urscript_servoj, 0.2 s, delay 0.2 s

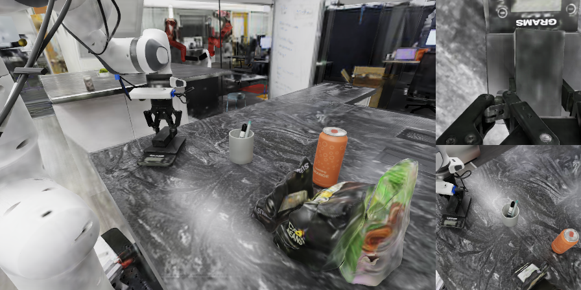R joints 9 -1 22 -123 0 113 -1, 422 254 61, -13 -8 -99, -51 86 -1, 49. Camera 11 -383 385, 66 60 -45, 66 -75 -4
servoj([0.1612, -0.0227, 0.3777, -2.1458, 0.0045, 1.9774, -0.0194])
rq_move(110)

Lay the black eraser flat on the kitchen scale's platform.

servoj([0.1693, 0.0262, 0.3851, -2.1230, -0.0076, 1.9764, -0.0054])
rq_move(228)
